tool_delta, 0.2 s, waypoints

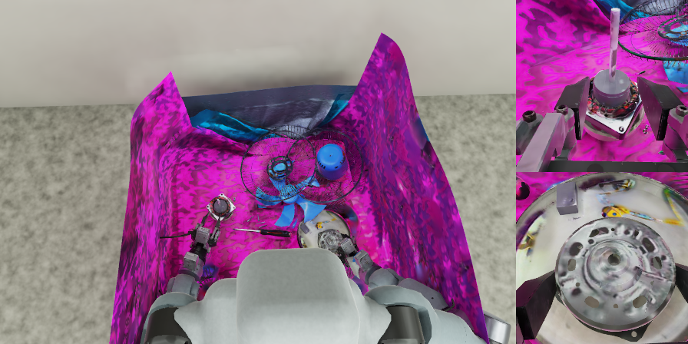R 276 1554 234, -42 71 57, 80 -1 60, 89. L -158 1453 311, 26 38 89, 96 0 -28, 40. Camera 1583, 0 95 31, 100 0 0

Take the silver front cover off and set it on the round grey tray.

R500500500500500500460 L500500500500500500499
